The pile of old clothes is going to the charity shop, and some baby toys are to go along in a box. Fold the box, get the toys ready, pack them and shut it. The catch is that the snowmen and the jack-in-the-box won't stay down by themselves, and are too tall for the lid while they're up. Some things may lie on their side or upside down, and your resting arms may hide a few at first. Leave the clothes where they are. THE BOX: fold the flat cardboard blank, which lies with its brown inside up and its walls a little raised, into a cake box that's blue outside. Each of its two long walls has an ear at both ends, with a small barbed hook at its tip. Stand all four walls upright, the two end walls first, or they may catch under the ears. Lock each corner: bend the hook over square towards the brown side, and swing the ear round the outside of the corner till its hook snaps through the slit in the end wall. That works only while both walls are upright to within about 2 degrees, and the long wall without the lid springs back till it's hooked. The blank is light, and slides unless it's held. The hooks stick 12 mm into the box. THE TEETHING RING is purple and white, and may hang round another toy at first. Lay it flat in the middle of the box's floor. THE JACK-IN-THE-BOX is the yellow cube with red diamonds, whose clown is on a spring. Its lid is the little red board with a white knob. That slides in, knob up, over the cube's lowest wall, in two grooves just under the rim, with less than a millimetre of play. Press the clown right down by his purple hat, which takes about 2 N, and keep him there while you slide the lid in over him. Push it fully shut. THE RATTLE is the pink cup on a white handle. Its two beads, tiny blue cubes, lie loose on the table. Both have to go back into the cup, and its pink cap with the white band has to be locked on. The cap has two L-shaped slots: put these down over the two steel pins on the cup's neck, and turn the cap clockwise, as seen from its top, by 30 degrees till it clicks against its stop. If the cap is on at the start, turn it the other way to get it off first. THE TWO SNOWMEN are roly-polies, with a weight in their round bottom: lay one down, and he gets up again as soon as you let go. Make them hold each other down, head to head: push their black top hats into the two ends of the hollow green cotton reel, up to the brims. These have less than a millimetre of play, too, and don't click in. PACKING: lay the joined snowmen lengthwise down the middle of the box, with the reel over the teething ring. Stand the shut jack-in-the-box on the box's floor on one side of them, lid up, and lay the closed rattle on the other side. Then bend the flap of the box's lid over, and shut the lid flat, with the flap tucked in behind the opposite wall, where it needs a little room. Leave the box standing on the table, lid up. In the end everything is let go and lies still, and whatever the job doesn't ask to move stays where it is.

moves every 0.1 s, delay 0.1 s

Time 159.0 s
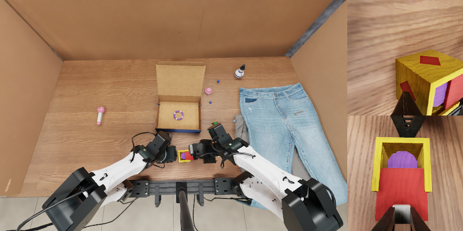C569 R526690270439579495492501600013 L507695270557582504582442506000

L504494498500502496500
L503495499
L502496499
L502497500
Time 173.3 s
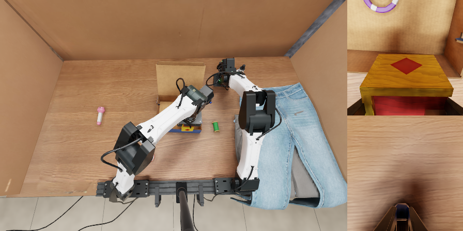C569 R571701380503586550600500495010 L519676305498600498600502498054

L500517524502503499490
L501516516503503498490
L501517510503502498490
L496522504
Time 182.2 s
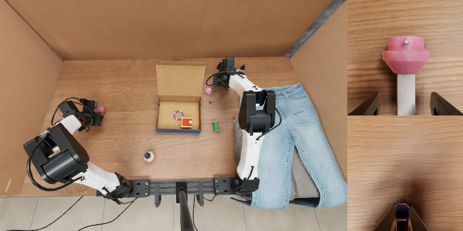C569 R571701380503586550600500495011 L401698324503587550600502492045

L499511500496498499500
L499510500497498499500
L499510500497498499500
L499510500497498499500
L499507501497498500500
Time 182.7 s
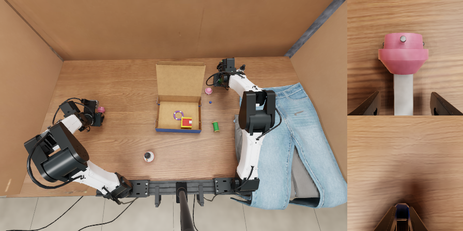C569 R571701380503586550600500495011 L402700323503588548600500493045

L498502502
L497499503
L497499502
hold
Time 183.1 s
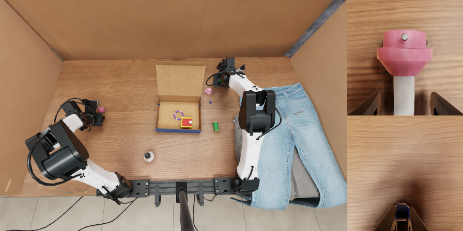C569 R571701380503586550600500495011 L401701324502588547600501494045

hold
hold
hold
L500500500500500499462
L500500499500500499463
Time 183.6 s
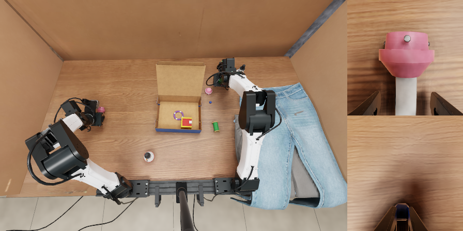C569 R571701380503586550600500495011 L401701324502588547600501494022

L500500499500500500486
L500500499501500500493
L500500499501500500492
L501500499500500500492
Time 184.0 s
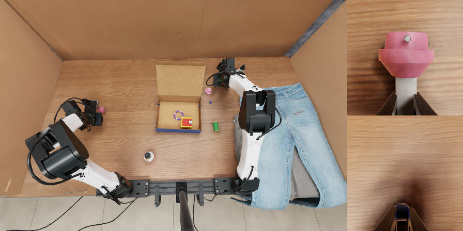C569 R571701380503586550600500495011 L401701324502588547600501494015

R494481487500494500491 L502483499
R489461473500488500490 L502467499
R484444462500483500491 L515452493504505498490
R480435461502480500491 L524440492511509498490
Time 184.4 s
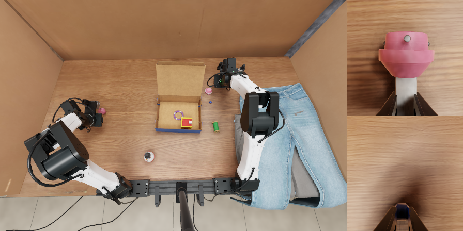C569 R570692373499587549600500502011 L404698320506591541600496494015

R477442459501478500490 L539437488516514496490
R474453454499477500491 L554445479516519493490
R470466450497473499491 L566460476514522490490
R467473447497468499491 L571466479516524489490
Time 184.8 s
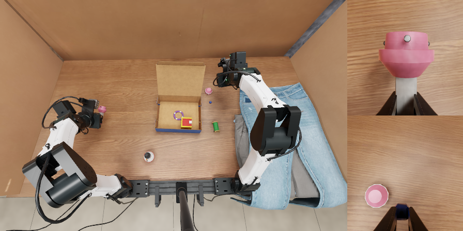C569 R563671360489586549597499523011 L416680314516584552598493481015

R462482444498461499490 L577475483517527488490
R458488440499455499491 L581481484518528486490
R455494437499451499491 L585488485518529485490
R452496435499449499491 L586489486519529484490
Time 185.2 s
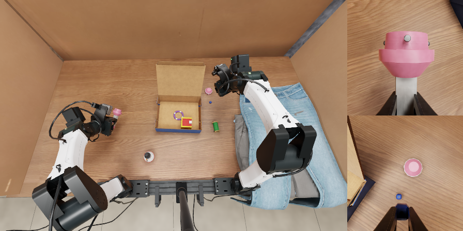C569 R552663342473588540581498559011 L439675309539573556588487455015

R452496436499449500491 L586489485519529483490
R453496436499449500491 L586490483518529483490
R454491439500449501491 L585490480516528482490
R454488442500449501490 L584491478513527481490
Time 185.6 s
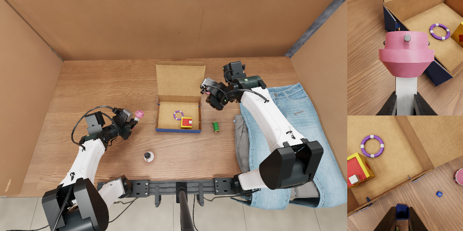C569 R538659322460590519541500591011 L465674308564554554568492427015

R454477454501448502490 L582492478510526481490
R453464467503447503490 L580495479507526481490
R460481485504462505490 L575501483502525483490
R468509494502477504491 L569505487499523485490
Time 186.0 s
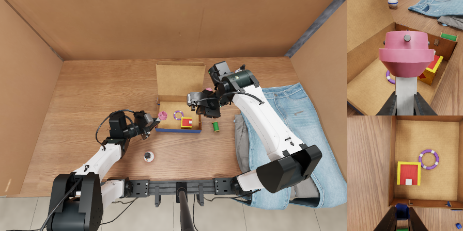C569 R524648308456590498491498600011 L492670306586530541542503409015

R480524496498489502490 L557505491498520488490
R485527496496495501490 L547502496498517490490
R491525493494497500490 L532496500500512493490
R494521493493498499490 L523493500500509495490
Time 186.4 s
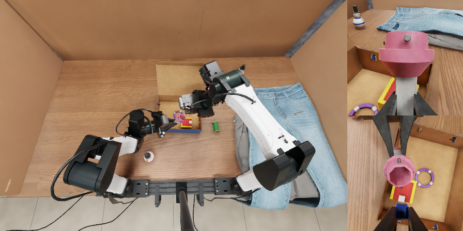C569 R520651308454589498483494598011 L509672306595520525525501403015

R496518494493499499490 L512494498500506497490
R496517495493499500491 L507494498501504497490
R497517496493500500490 L504495497501503498490
R497517495493499499490 L504497497500503499490
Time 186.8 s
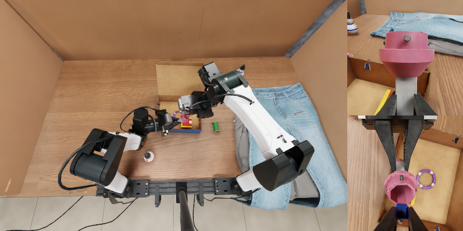C569 R519651307454589496482495598011 L511671306596518522523500403015

R497514496494500499490 L504497496
R498508497497500500490 L503497497
R499503498 L502497497
L501497498
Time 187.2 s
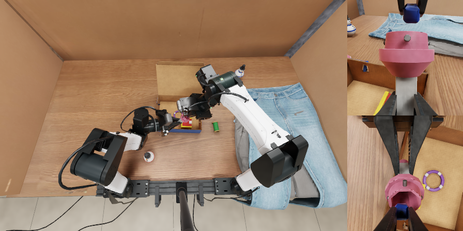C569 R519655307455589492481499598011 L512671306596518520521500402016

L501498499
L501498500
L500498501
L500498500
hold
R500499500500500500521
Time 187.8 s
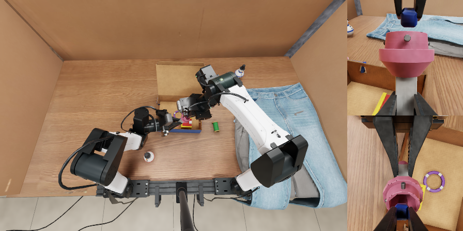C569 R518655307455589492481499598011 L512671305596518519520500402016

R500499500500500500521
R500499500500500500515
hold
hold
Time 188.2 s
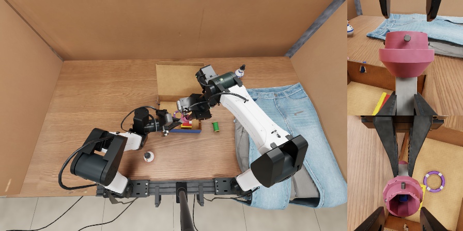C569 R518655307455589492481500598030 L512671305596518519520500402016

hold
R510493505500502500500
R520486510500504500500
R532502525501512501500
R540520541504519503500
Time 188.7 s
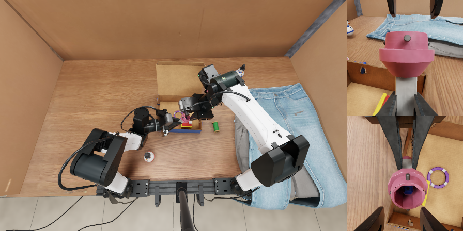C569 R523654309455589493487501599030 L512670305596518519520500402016

R545538542502523502500
R548547535498524501500
R546548535497525501500
R547551535495526502500
